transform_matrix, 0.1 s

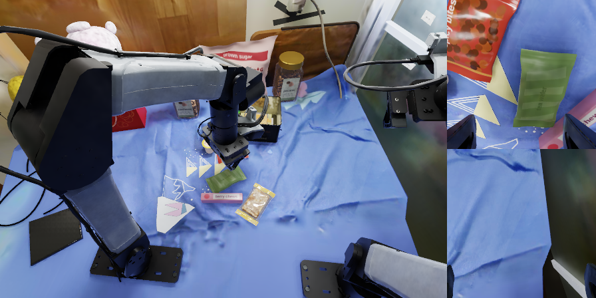R 237 -310 238, 38 -13 -92, -6 -99 11, 97. L 249 51 75, 0 4 -100, -76 -64 -3, 65. Camera -76 -2 542, 60 10 -79, 10 -99 -5
right matrix: 0.922 -0.058 0.383 0.237 -0.011 -0.992 -0.125 -0.310 0.387 0.112 -0.915 0.238; gripper: 0.097
left matrix: 0.645 -0.765 0.004 0.249 -0.764 -0.644 0.038 0.051 -0.026 -0.028 -0.999 0.075; gripper: 0.065

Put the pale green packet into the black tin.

right matrix: 0.922 -0.059 0.383 0.237 -0.011 -0.992 -0.126 -0.310 0.387 0.112 -0.915 0.238; gripper: 0.098
left matrix: 0.565 -0.825 -0.007 0.233 -0.825 -0.565 0.009 0.049 -0.012 0.001 -1.000 0.066
